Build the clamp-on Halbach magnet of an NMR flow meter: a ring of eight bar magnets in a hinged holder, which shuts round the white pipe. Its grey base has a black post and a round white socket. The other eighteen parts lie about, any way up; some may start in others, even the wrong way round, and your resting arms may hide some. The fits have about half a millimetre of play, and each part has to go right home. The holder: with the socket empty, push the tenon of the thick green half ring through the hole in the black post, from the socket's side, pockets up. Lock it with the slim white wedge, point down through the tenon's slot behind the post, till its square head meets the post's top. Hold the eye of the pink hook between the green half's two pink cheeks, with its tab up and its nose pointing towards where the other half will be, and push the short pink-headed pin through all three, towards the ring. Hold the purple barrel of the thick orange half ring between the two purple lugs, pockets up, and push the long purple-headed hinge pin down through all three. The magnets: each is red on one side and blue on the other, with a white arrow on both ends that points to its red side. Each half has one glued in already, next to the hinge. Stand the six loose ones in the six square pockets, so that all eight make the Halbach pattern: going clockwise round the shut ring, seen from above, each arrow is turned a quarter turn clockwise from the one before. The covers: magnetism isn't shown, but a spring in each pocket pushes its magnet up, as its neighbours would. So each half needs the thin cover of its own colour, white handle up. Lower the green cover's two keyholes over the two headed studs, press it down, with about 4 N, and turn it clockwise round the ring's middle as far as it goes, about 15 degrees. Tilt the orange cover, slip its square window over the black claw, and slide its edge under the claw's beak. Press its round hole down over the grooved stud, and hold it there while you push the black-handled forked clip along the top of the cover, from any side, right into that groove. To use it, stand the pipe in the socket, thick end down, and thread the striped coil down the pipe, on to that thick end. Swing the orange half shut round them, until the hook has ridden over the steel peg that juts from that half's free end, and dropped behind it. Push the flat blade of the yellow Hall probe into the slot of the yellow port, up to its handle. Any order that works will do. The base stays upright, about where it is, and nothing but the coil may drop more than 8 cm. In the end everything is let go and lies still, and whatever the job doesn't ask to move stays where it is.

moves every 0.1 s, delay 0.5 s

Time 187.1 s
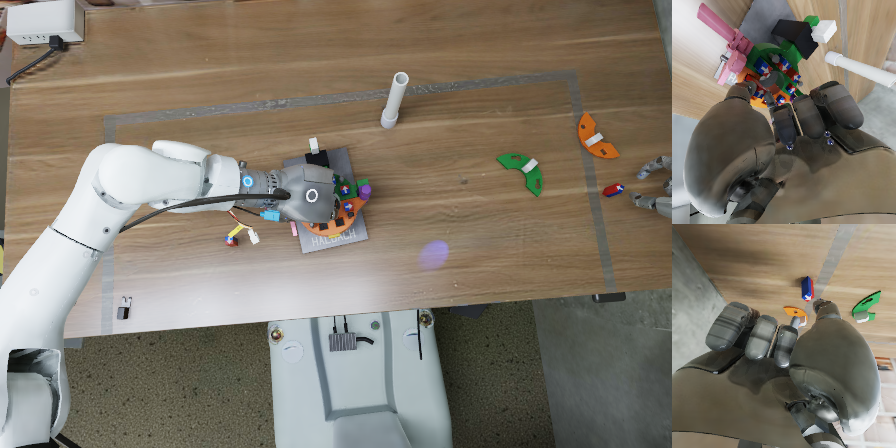C580 R642702301479597515452504412031e627639172 L482692289493598518597503522014e409614224

L500501500e499494501
L499502499e498493501
L498502499
L498502498
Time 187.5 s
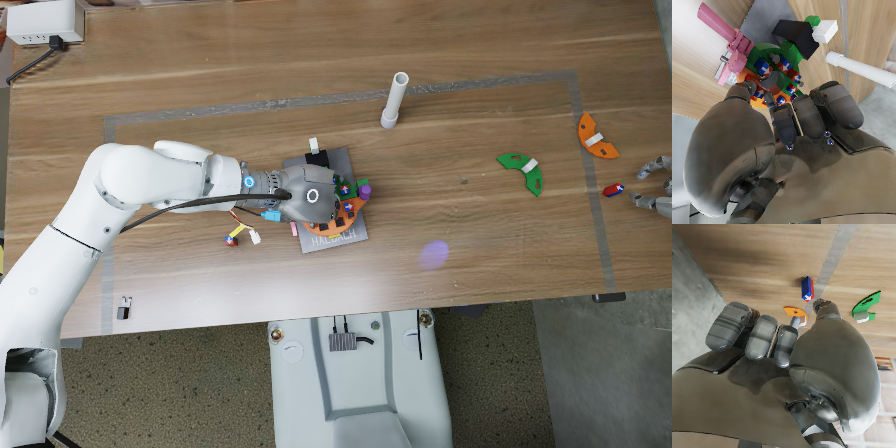C580 R642702301479597515452504412031e627639172 L482693288492598518597504523014e409613224

L498503498
L498502499
L498502499
L498502499
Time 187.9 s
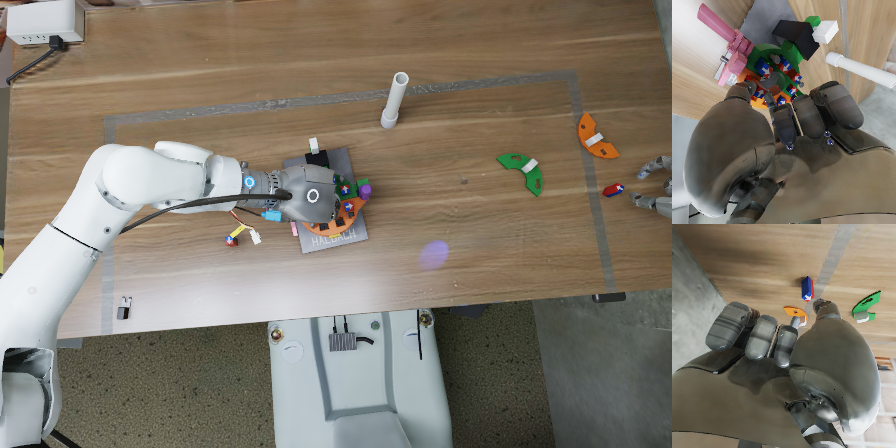C580 R642702301479597515452504412031e627639172 L482693288492598518597504523014e408612224

L499502499
L499502499
L499502499
L499501499
hold
L499501499503500499490
L499501498506501498490
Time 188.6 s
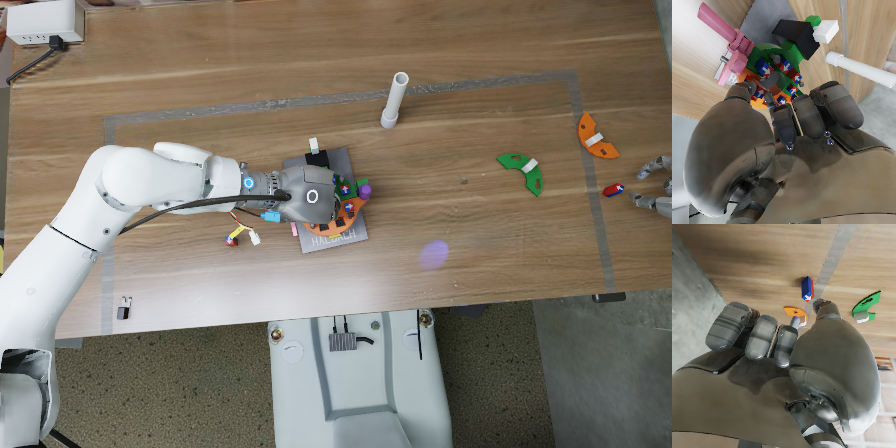C580 R642702301479597515452504412031e627639172 L482693288493598518597503523014e407612223

L499501497506501496490
L499501497506500496490
L499502497506500496490
L500502497506500496490
L500503498504500498490
L501503499
L501503501
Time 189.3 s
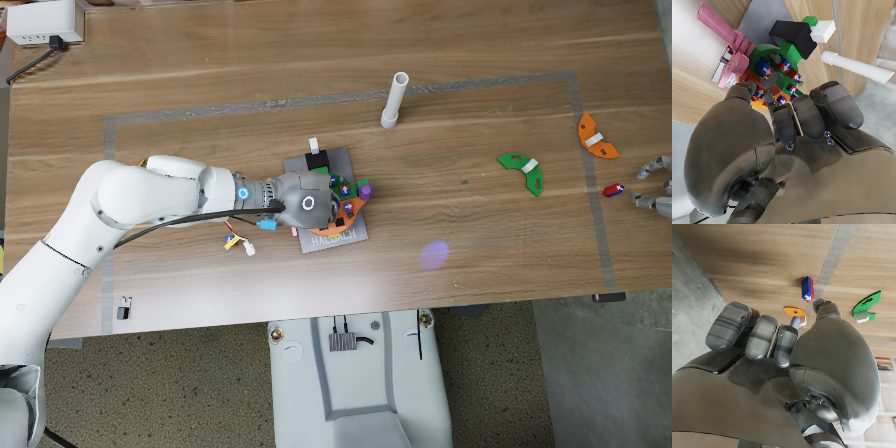C580 R642702301479597515452504412031e627639172 L482694288497597526597497523014e403613219

L501504501
L501505501
L501505500
L501506500
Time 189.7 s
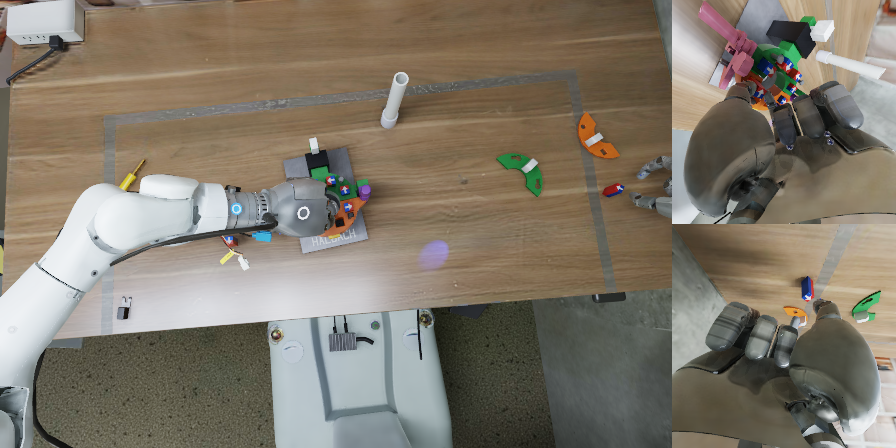C580 R642702301479597515452504412031e627639172 L481695287500595531597493522014e400615215

L501507500
L501506500
L501505500
hold
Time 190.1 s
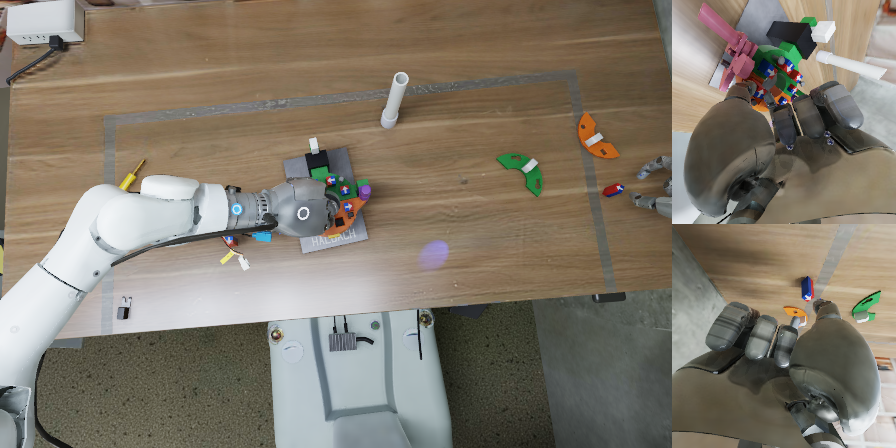C580 R642702301479597515452504412031e627639172 L481696287500595532597493522014e400615215

hold
hold
hold
hold
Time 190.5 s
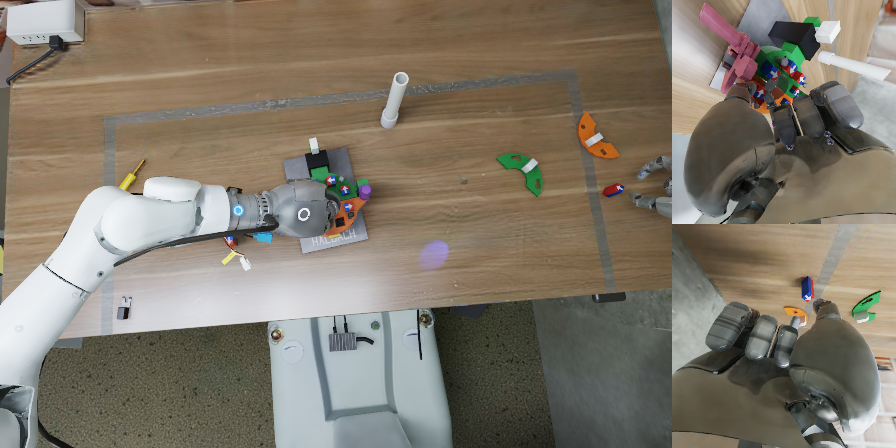C580 R642702301479597515452504412031e627639172 L481698287500595531597493522014e400616215

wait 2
L501499500500500499515
L501498499500500499515
L500498499500500500512
L500498500
L499498501
L500498501
L500498501
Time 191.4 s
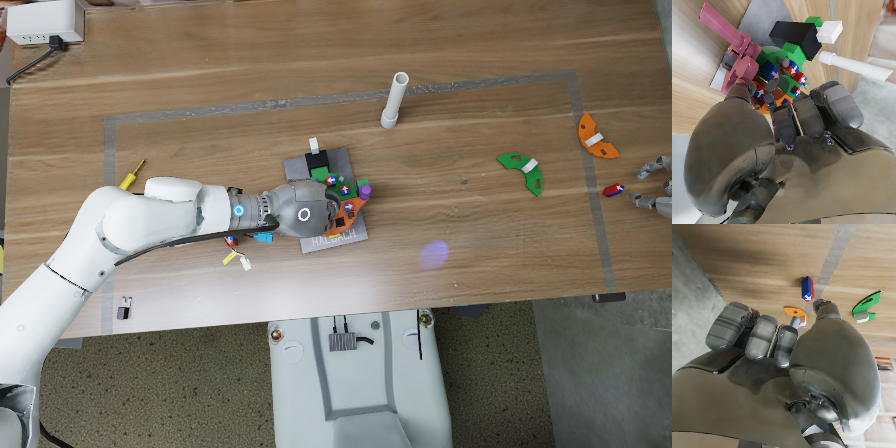C580 R642702301479597515452504412031e627639172 L481698287500595531597493522022e400616215

hold
hold
hold
hold
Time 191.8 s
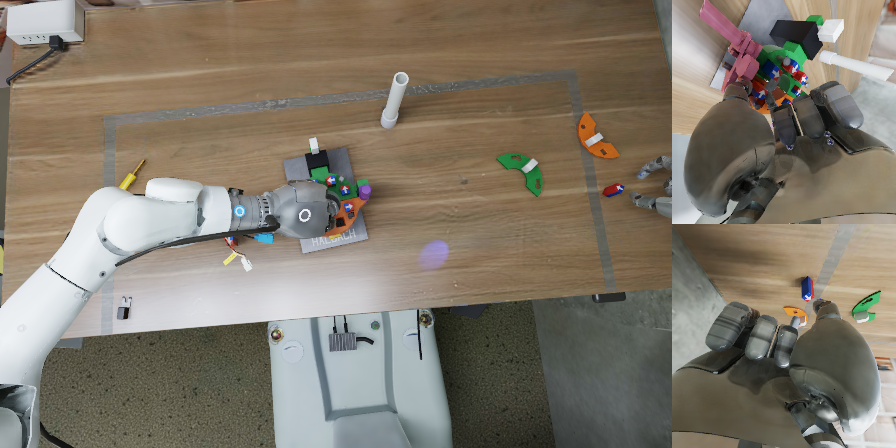C580 R642702301479597515452504412031e627639172 L481698287500595531597493522023e400616215

hold
R497510501500502500500
R495518502500504500500
R493520501500503500500
R494515502500502500500
R497512503
R497511502500501499500
R498509501
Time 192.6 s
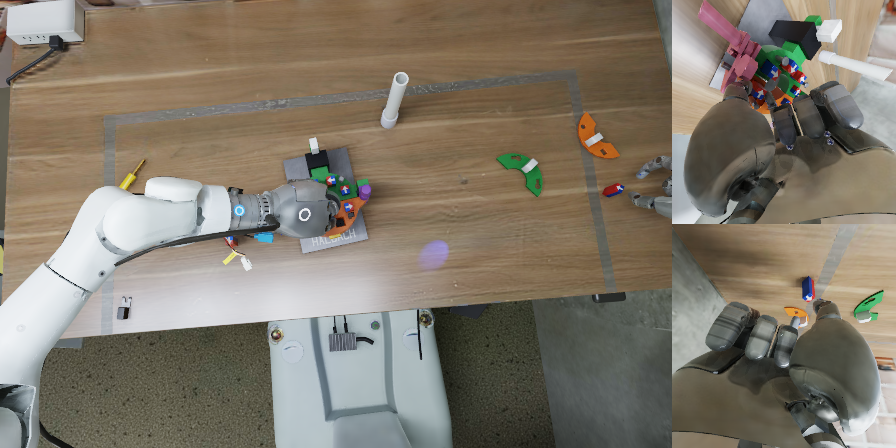C580 R642704301480597516450504413031e626640172 L481698287500595531597493522023e400616215

R498508501
R499507501
R499508501
R498509501
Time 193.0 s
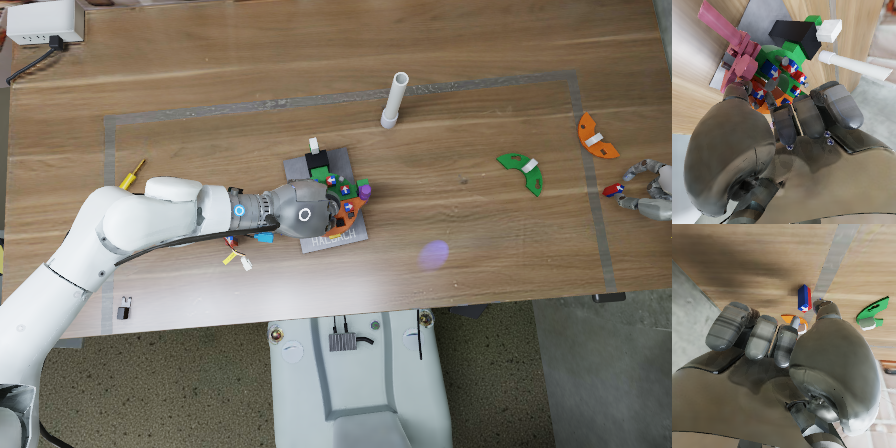C580 R640711302480597516448504415031e624643172 L481698287500595531597493522023e400616215

R499506501
R500503500500501500468
R500500500500501500468
R500500500500500500489
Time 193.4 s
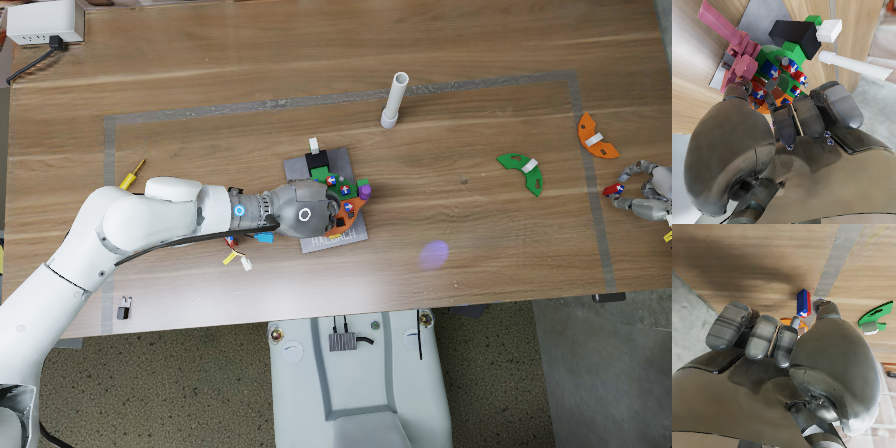C580 R639714302481597516448504415031e624644173 L481698287500595531597493522023e400616215

R500500500500500500489
R500500499500500500489
hold
hold
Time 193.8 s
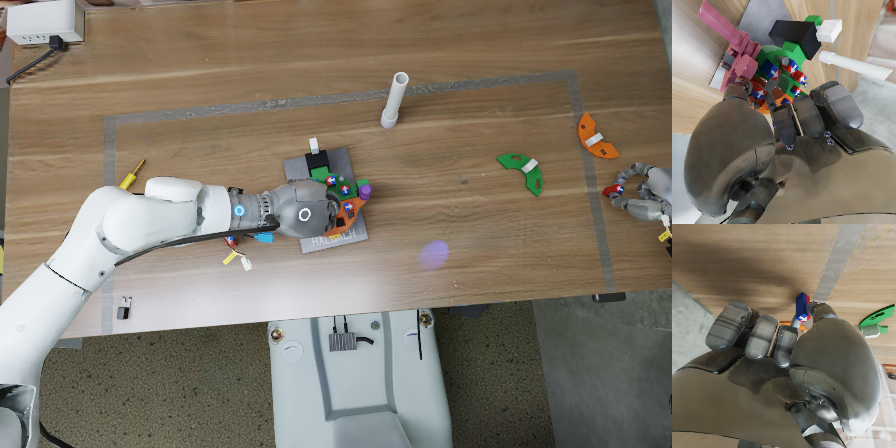C580 R639715303481597517447504415014e623645173 L481698287500595531597493522023e400616215

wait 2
R495488499500499500490 L499484495
R488476498 L499469489
R476477497501496500490 L494470491501496497500
R467485495501495499490 L490480493501492494500
R462493492500495500490 L485490492500489494500
R474496494500496500490 L491496492499493496500
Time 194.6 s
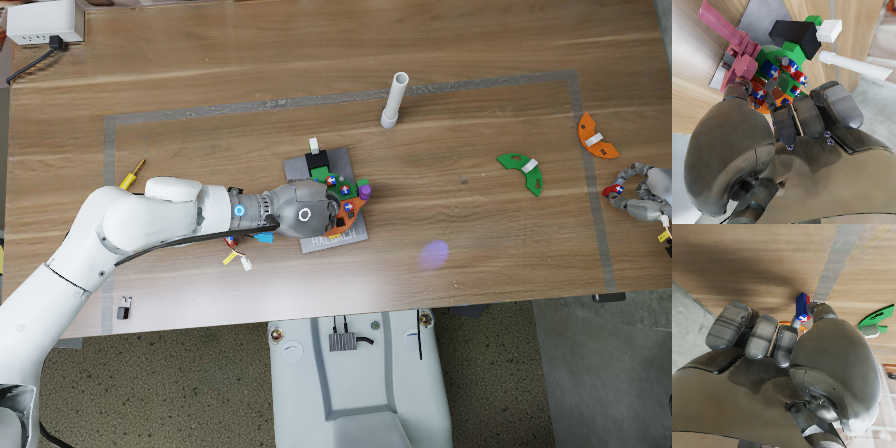C580 R638715302481597516447504415014e623645173 L481697287500595531597493522023e400615214

R475495495500496500490 L491496493499494496505
R470494494499496499490 L489494493499491495505
R462493493500494499490 L485493493500489494500
R473495495500496500490 L491497494500493496500
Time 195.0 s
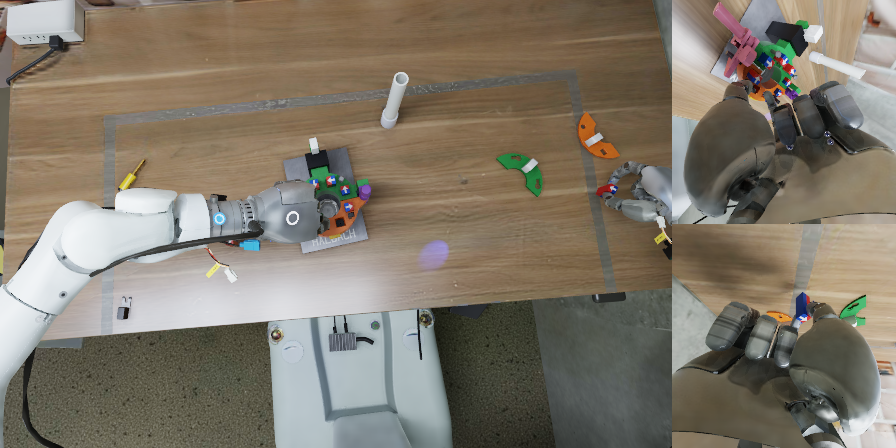C580 R629708300480597515451504413014e624644168 L479687284503595531595488530023e394612208

R473497494499496500490 L492497493500493496500
R469496493499496500490 L490495493499491494500
R460495492500494500490 L485495491499490494500
R473497494500496500490 L491498493499494496500
